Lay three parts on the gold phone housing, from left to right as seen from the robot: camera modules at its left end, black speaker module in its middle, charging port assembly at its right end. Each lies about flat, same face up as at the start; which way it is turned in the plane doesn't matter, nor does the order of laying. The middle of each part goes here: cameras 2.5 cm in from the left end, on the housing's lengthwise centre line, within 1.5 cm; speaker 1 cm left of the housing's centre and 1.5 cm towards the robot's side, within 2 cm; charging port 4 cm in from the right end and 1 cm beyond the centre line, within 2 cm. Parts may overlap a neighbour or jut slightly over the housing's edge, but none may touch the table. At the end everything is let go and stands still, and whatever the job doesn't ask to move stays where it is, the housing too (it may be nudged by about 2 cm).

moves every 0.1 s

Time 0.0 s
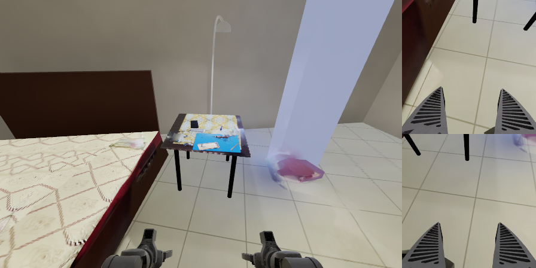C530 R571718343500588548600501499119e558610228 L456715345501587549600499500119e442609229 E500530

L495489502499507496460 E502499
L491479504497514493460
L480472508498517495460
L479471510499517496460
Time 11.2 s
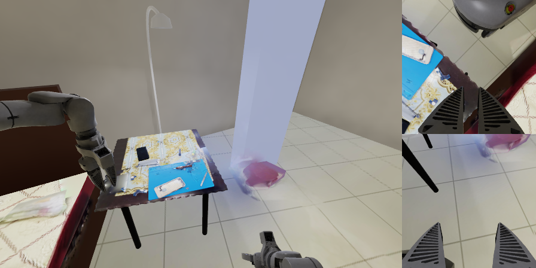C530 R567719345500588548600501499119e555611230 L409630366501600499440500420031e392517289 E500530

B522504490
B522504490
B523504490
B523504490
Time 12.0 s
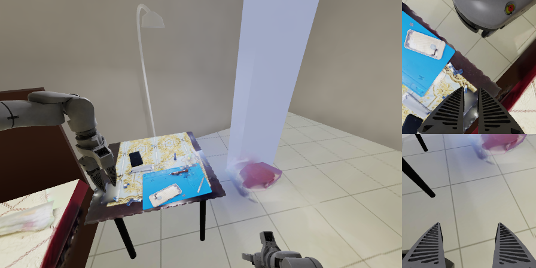C530 R567720346500588548600501499119e555611231 L408631367501600499440500420031e392518290 E500530

B517503493
B513501496
B508500498
B505499499
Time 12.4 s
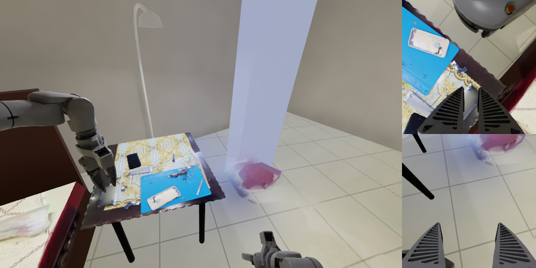C530 R564724346500588548600501498119e551615231 L406634369501600499439500421031e388522292 E500530

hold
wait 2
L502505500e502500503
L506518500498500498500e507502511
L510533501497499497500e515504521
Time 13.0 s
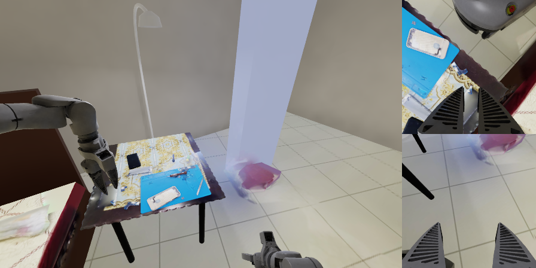C530 R564724346500588548600501498119e551615231 L407640368502600497440499420031e390522295 E500530

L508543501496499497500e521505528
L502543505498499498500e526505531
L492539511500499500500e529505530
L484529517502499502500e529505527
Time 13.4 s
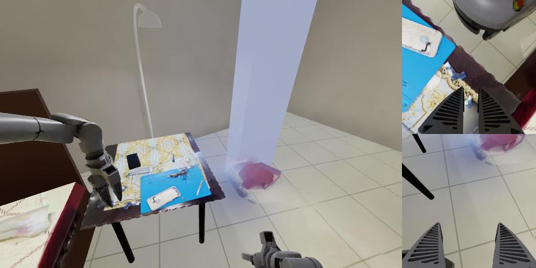C530 R564724346500588548600501498119e551615231 L405659369505600494442498419031e400525306 E500530

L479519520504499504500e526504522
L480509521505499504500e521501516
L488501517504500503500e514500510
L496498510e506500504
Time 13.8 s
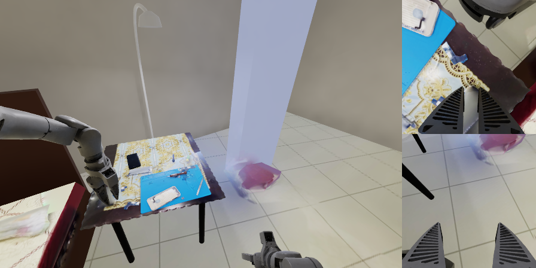C530 R564724346500588548600501498119e551615231 L398663375500600499443499418031e407526312 E500530

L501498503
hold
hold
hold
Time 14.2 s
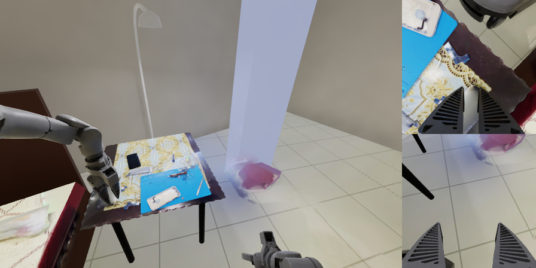C530 R564724346500588548600501498119e551615232 L399662376500600500443500418031e408526312 E500530

hold
B507500500
B512501500
B516502500
B519503500
B521503500
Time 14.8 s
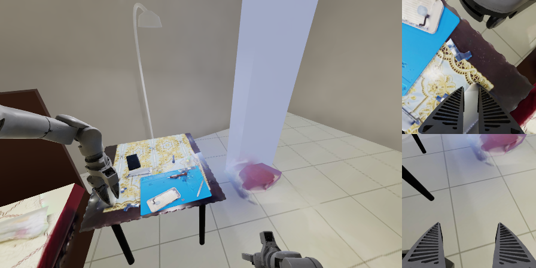C530 R564719345500588548600501499119e552611230 L399658374500600500443500418031e408522310 E500530

B521503500
B521503500
B521503500
B521503500
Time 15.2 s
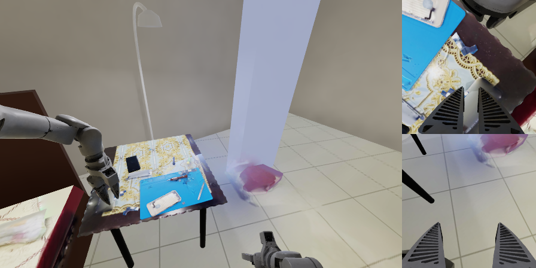C530 R563716344500588548600501499119e551608229 L398655373500600500444500417031e407518309 E500530

B521502500
B521502500
B521502500
B516502500
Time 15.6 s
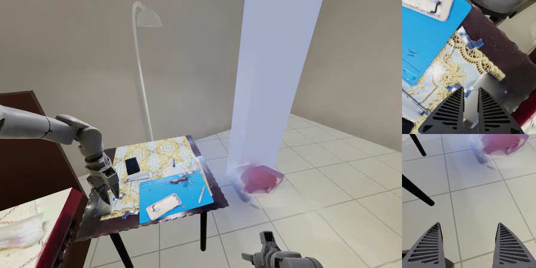C530 R568719349499588548600501500119e557611234 L402658376500600500444500417031e413521312 E500530

B512501500
B508500500
B505499500
hold
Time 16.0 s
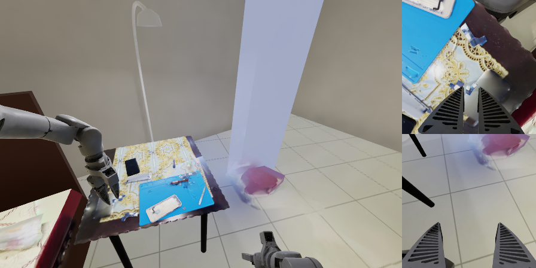C530 R569718342500588548600501499119e558610227 L404657370500600500444500417031e414520306 E500530

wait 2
L500500502500499499500e501502501
L502499508502495499500e501501501
L506499514503489498500e501499501
L508498520505483498500e502498501
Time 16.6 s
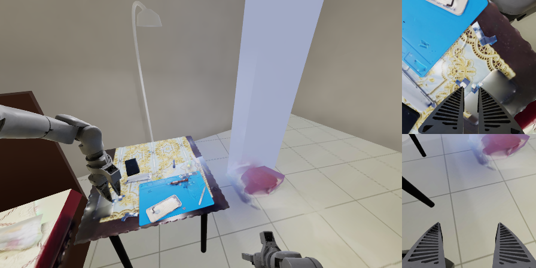C529 R567717346499588548600501500119e556608231 L402655378502600503454504411031e411519310 E500530

L506497521505479498500e502496500
L503496519504476498500e502496500
L500497515503474498500e502496501
L498499508501473498500e502496500
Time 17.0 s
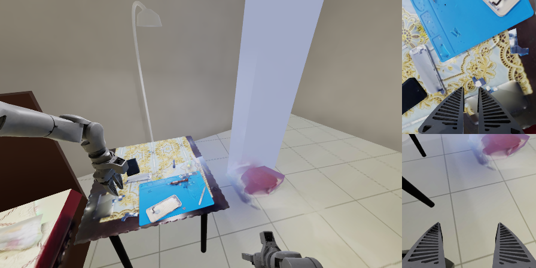C529 R567717346499588548600501500119e556608231 L403654384503600509489509401031e412517310 E500530

L495500499499472499500e502496500
L495502491498473499500e501495500
L495502484496475500500e501494500
L495502480495478500500e502496500
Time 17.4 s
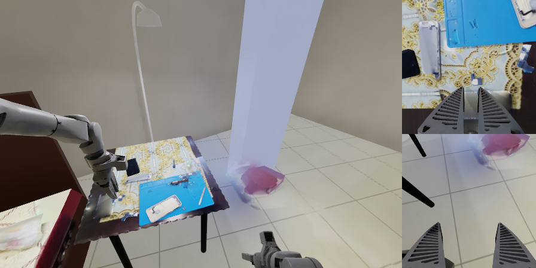C529 R567717346499588547600501500119e556608231 L402654380502600505527504404031e412515310 E500530

L498502479495482500500e502496500
L497502483496487501500e501497500
L499501489497492501500e501499500
L500501496499497500500e501500501
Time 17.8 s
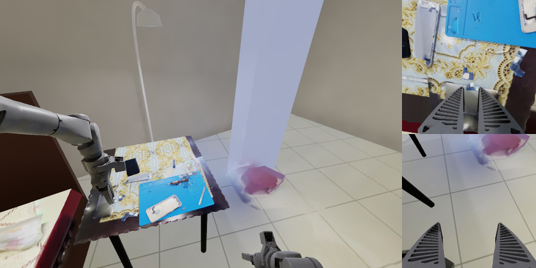C529 R567717346499588547600501500119e556608231 L401655374500600500542500409031e412514310 E500530

hold
hold
hold
hold
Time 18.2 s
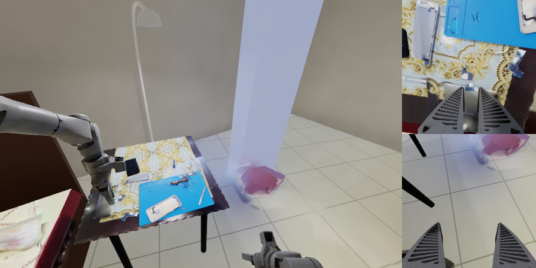C529 R567717346499588547600501500119e556608231 L401655374501600500543500410031e412514310 E500530

hold
hold
hold
L500500500500500500515
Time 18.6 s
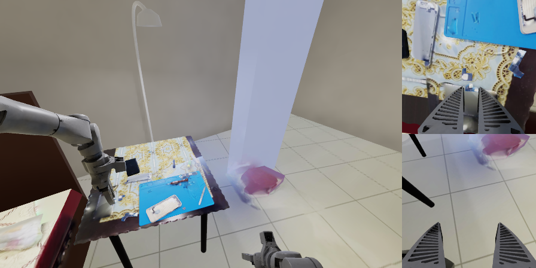C529 R567717346499588547600501500119e556608231 L401655374501600500542500409031e412514310 E500530

L500501500500500500515
L501502500500500500509
L501503499
L501504499
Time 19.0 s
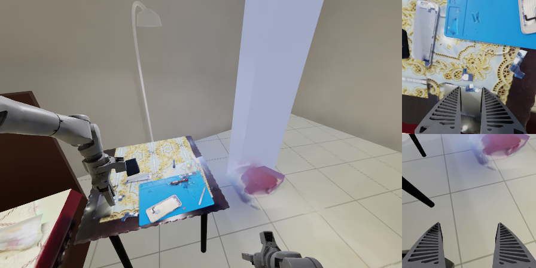C529 R567717346499588547600501500119e556608231 L401655374501600500542500409044e413514310 E500530

L501503499
L501502499
L502502500
L502503499
L502504500
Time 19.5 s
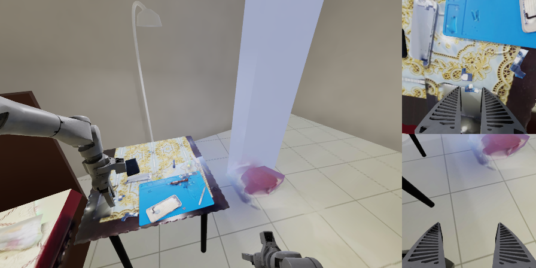C529 R567717346499588547600501500119e556608231 L401657373501600500543500410044e413515310 E500530

L502503500
L501503500
L501503500
L502503500
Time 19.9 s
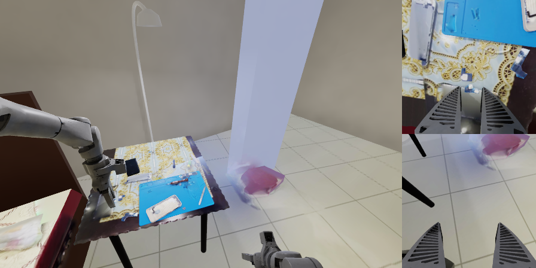C529 R567717346499588547600501500119e556608231 L401658373501600500543500410044e413515310 E500530

L502503501
L502503501
L500500500
hold
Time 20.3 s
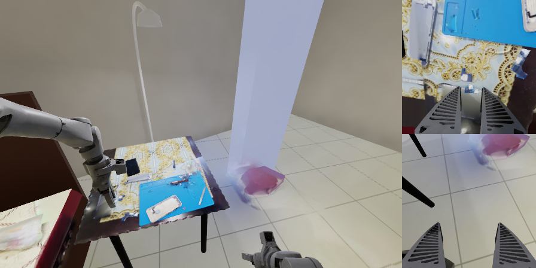C530 R569718343500588548600501499119e558610228 L404660370501600500542500409044e416518307 E500530

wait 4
L500500499500500500495
L500502499500500500495
L499503500500500500493
L499503500500500500493
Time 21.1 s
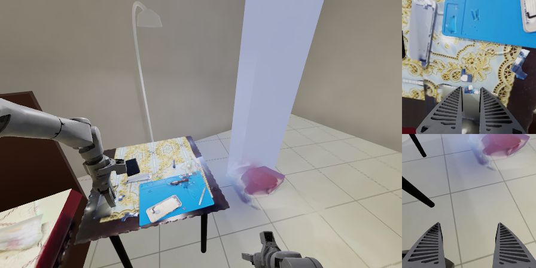C530 R569718343500588548600501499119e558610228 L404660370501600500542500409038e416518307 E500530

L500502500500500500493
L500502499500500501493
L500492499499500501493
L499484499500499500493
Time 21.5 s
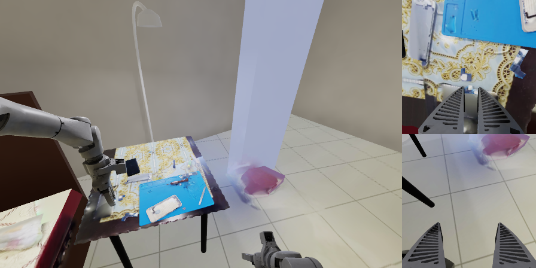C530 R569718343500588548600501499119e558610228 L404658370501600500542500409028e415516306 E500530

L500470501500499500493
L499460500500500500495
L500472502500500500495
L500491502500499500507
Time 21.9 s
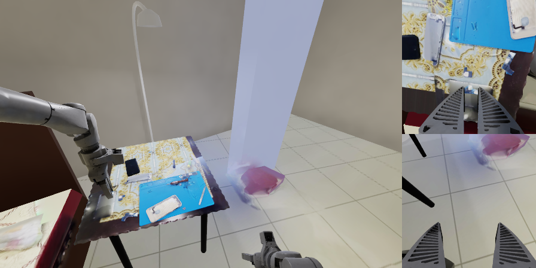C530 R569718342500588548600501499119e558610228 L404647370501600500542500409028e414509303 E500530

hold
L499501499
L500500500
hold
hold
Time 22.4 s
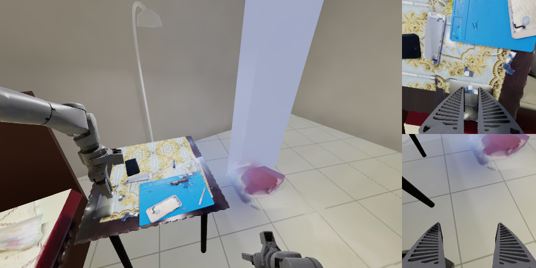C530 R569718342500588548600501499119e558610228 L404647370501600500542500409028e414509304 E500530

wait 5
L511502501500505500500e502498501
L541507500501516501500e510494505
L577513495501529501500e521489510
L599515482500537501500e529486513
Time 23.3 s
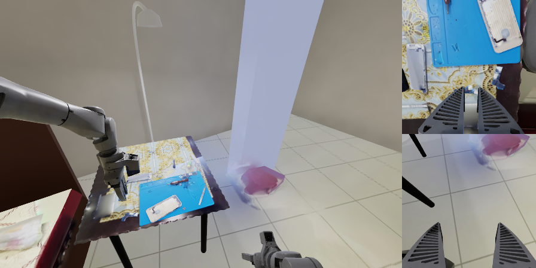C530 R569718342500588548600501499119e558610228 L425651368500600501517501401028e419506306 E500530

L601516468499538500500e532486512
L585514461499533499500e528488509
L553509469499522499500e519492505
L521503485500510500500e508496502
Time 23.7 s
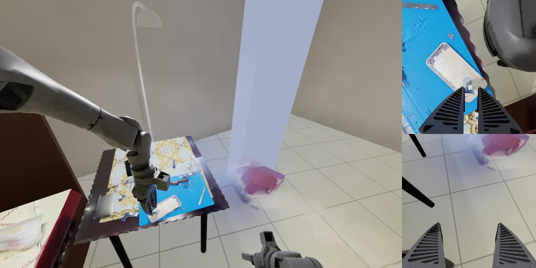C529 R567717346499588548600501500119e556608231 L451654360501600499479499402028e426501313 E500530

L504500498
hold
hold
hold
hold
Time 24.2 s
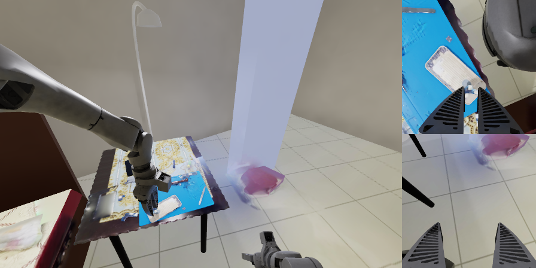C529 R567717346499588548600501500119e556608231 L451654359501600500478500402028e426500313 E500530

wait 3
L500502500
L499502500
L499503500
L499504500
L499504501
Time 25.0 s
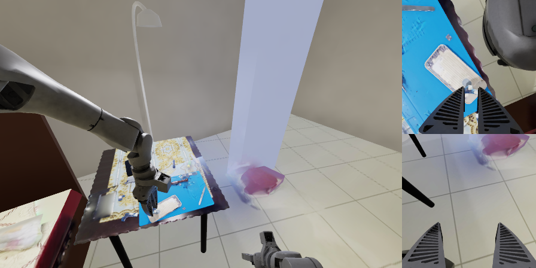C529 R567717346499588548600501500119e556608231 L451654360500600500478500403028e426501313 E500530

L499503501
L500503500
L500503500
L500504500
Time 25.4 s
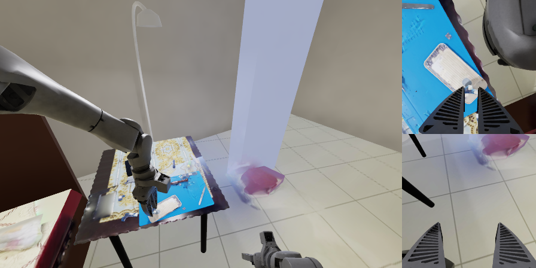C529 R567717346499588548600501500119e556608231 L450655360500600500478500403028e426501313 E500530

L500504501
L500503500
L500502500
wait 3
L501501500499500499514
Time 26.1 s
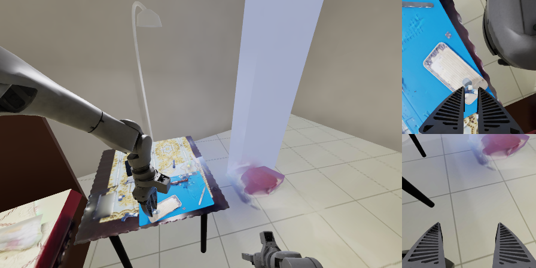C529 R567717346499588548600501500119e556608231 L450656360500600500478500403028e426502314 E500530

L501500500499500500512
L500495499500499500507
L500489499
L500474501
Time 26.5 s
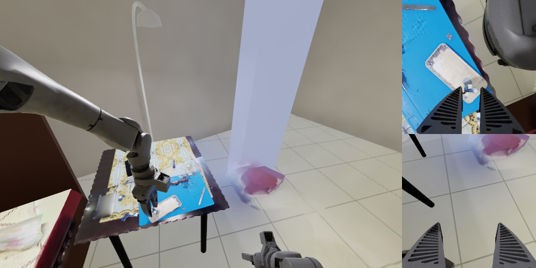C529 R567717346499588548600501500119e556608231 L450654360500600500478500403038e426501313 E500530

L500463500
L500474502
L500490502
L499499499
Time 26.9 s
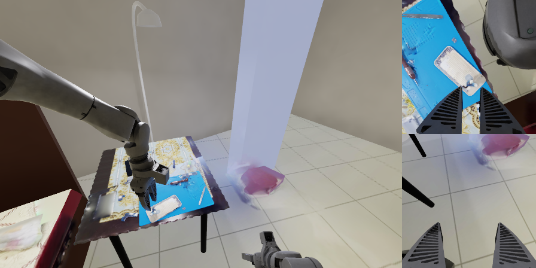C529 R567717346499588548600501500119e556608231 L450645361500600501478501403038e425495310 E500530

hold
hold
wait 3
L488505501500496500500e492506499
L461519500500487499500e473519495
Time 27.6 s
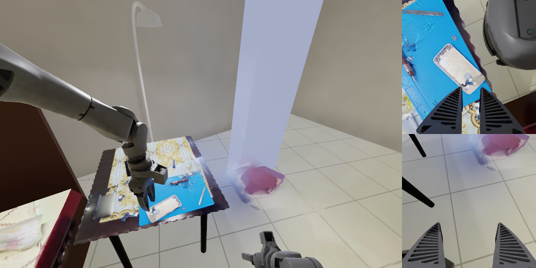C529 R567717346499588548600501500119e556608231 L449645360501600500480500402038e424495309 E500530

L436532496500480500500e460529490
L441530492499482501500e465527490
L472516493499492500500e483514494
L494505498
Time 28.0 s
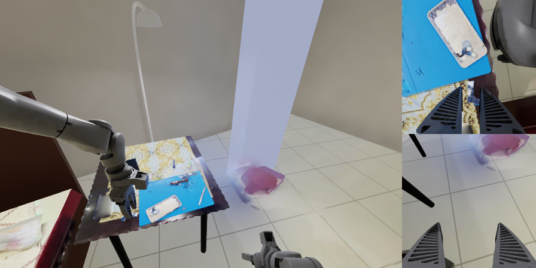C529 R567717346499588548600501500119e556608231 L429655358501600499501499400038e412504306 E500530

hold
L500501502
hold
hold
hold
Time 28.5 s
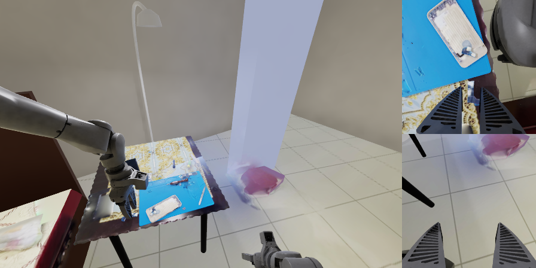C529 R567717346499588548600501500119e556608231 L429655358501600499501499400038e411504306 E500530

hold
L500501501501500500495
L500502501501499500495
L500503499500499500493
L500503499
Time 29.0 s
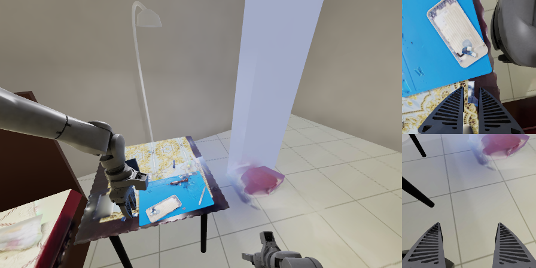C529 R567717346499588548600501500119e556608231 L429656358501600500501500400031e411504306 E500530

L500503500
L500502501
L501502501
L501502502
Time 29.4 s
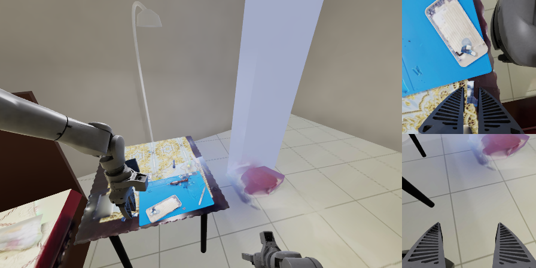C529 R567717346499588548600501500119e556608231 L429657358501600500501500400030e411505306 E500530

L501502502
L502502501
L503502501
L503502501
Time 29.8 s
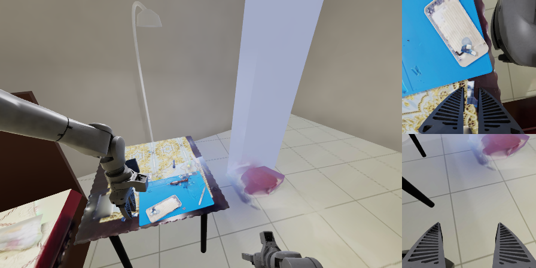C529 R567717346499588548600501500119e556608231 L429658358500600500501500400030e411506307 E500530

L502503501
L502503501
L500500500
hold
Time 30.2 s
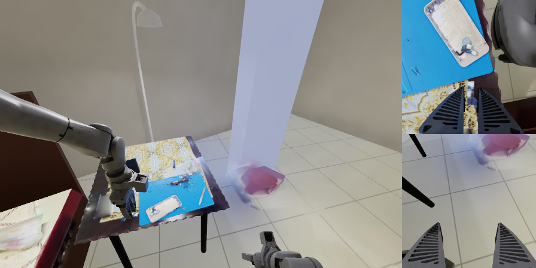C529 R567717346499588548600501500119e556608231 L429658358501600500502500400029e412506307 E500530

L500499500
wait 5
L501501500500500500495
L501503500500500500495
L500504500500500500493
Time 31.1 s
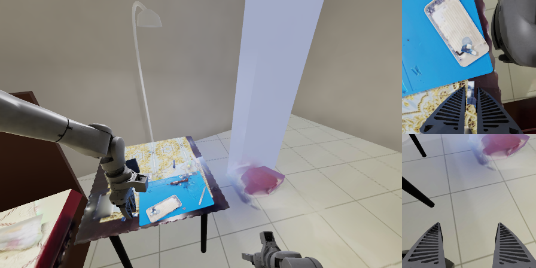C529 R567717346499588548600501500119e556608231 L429658358501600500502500400024e411506307 E500530

L500503500500500500493
L500501500500500500493
L500501500500500500493
L500501500500500500494
